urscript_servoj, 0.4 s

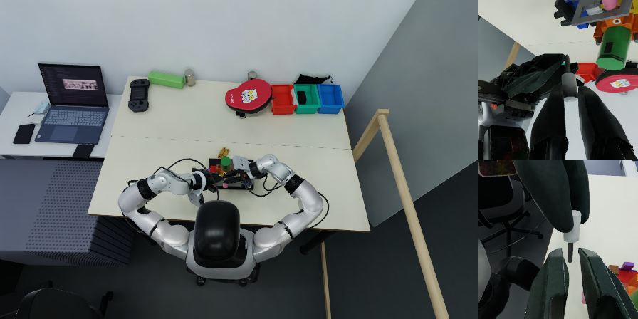R joints -79 -67 60 -10 77 26 57, 235 3 254, -18 89 -42, 98 18 -5, 12. L joints -82 73 -38 -30 10 -45 -62, 230 25 279, 45 -60 -66, 56 77 -32, 10. Camera -155 -40 1126, 48 0 -88, 3 -100 2
servoj([-1.3858, -1.1752, 1.0447, -0.1765, 1.3446, 0.4594, 0.9998]) # right
rq_move(217) # right
servoj([-1.4376, 1.2657, -0.6553, -0.5153, 0.1703, -0.7905, -1.0862]) # left
rq_move(223) # left

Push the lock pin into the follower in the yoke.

servoj([-1.3868, -1.1986, 1.0402, -0.1638, 1.3415, 0.4548, 1.0362]) # right
rq_move(94) # right
servoj([-1.4547, 1.2273, -0.6942, -0.4916, 0.1829, -0.7756, -1.1240]) # left
rq_move(255) # left
